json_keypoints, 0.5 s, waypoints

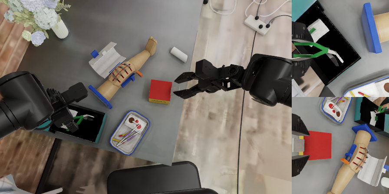R 454 -125 125, 16 62 -77, 97 -24 0, 44. L 359 308 111, -4 8 -100, -89 -46 0, 33. Camera 190 35 901, 29 -3 -96, -11 -99 0
{"right": {"points": [435.1, -199.6, 217.3, 422.8, -116.9, 125.4, 485.0, -132.4, 125.5]}, "left": {"points": [363.9, 299.1, 230.5, 335.0, 296.0, 111.1, 382.2, 320.7, 110.9]}}

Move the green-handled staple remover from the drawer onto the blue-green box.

{"right": {"points": [435.3, -199.7, 217.2, 422.8, -116.9, 125.4, 485.1, -132.5, 125.3]}, "left": {"points": [419.9, 421.9, 220.2, 392.4, 408.7, 101.5, 424.1, 446.7, 100.2]}}
